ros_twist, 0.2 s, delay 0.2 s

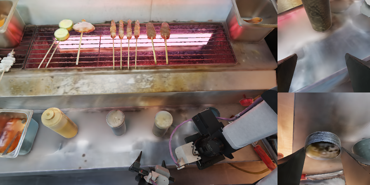R 165 -265 30, 3 0 -100, 95 32 3, 62. L 128 -48 47, 92 -35 -18, -37 -92 -15, 87. Camera 59 9 708, 46 -2 -89, -2 -100 1

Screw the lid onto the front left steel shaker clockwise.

right_twist: {linear: {x: -0.007, y: -0.001, z: 0.203}, angular: {x: -0.02, y: 0.34, z: -0.56}}
right_gripper: {position: 0.049}
left_twist: {linear: {x: 0.039, y: -0.162, z: -0.034}, angular: {x: -0.34, y: 0.02, z: -0.05}}
left_gripper: {position: 0.087}
